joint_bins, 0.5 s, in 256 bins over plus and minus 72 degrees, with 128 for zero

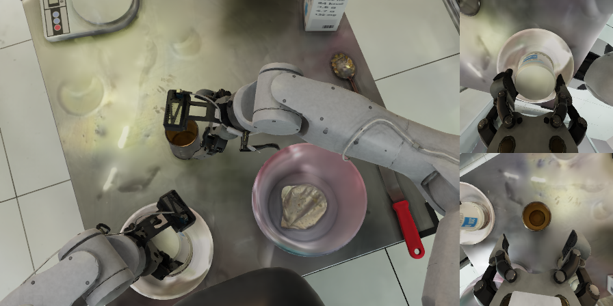R joints -3 -50 8 -90 -10 -15 57, 502 -56 130, 24 52 -82, 91 -42 0, 113. L joints 23 -40 -18 -126 20 1 -72, 311 79 92, 11 -35 -93, -94 -35 2, 79. Camera 176 -8 1159, 24 -8 -97, -32 -95 0

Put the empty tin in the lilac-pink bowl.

128 128 128 128 128 128 128 239 125 127 134 129 130 130 129 81
